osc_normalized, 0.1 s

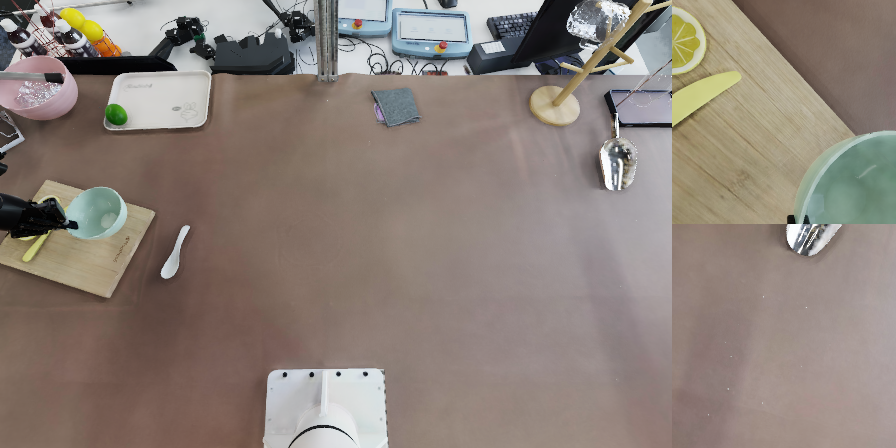R 343 -840 256, 2 -6 -100, 25 -97 7, 88. L 445 603 96, 14 -27 -95, 43 -85 30, 4. Camera 182 -19 795, 35 -1 -94, -1 -100 0

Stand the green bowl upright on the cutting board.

[0.000, 0.000, 0.000, 0.000, 0.000, 0.000, -1.00, -0.006, 0.006, 0.003, 0.000, 0.000, 0.000, 1.00]
